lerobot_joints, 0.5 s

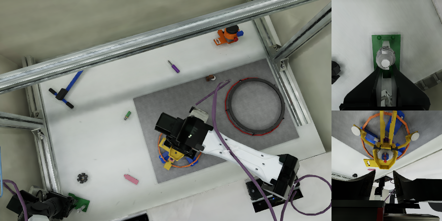R joints 48 119 111 -82 -2 91, 239 19 141, -1 2 -100, -69 -73 -1, 55. L joints 46 91 50 -46 -1 -8, 155 470 25, 3 4 -100, -82 58 0, 15. Camera 233 70 956, 18 -5 -98, -28 -96 0
{"right_j1.pos": 47.7, "right_j2.pos": 118.6, "right_j3.pos": 110.7, "right_j4.pos": -81.5, "right_j5.pos": -2.0, "right_j6.pos": 91.3, "right_grip.pos": 64, "left_j1.pos": 46.5, "left_j2.pos": 90.9, "left_j3.pos": 49.6, "left_j4.pos": -45.8, "left_j5.pos": -1.4, "left_j6.pos": -7.5, "left_grip.pos": 18}

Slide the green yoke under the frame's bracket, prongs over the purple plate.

{"right_j1.pos": 44.9, "right_j2.pos": 116.8, "right_j3.pos": 108.4, "right_j4.pos": -66.4, "right_j5.pos": 5.3, "right_j6.pos": 95.1, "right_grip.pos": 87, "left_j1.pos": 45.9, "left_j2.pos": 87.3, "left_j3.pos": 55.0, "left_j4.pos": -54.2, "left_j5.pos": -0.4, "left_j6.pos": -8.8, "left_grip.pos": 0}
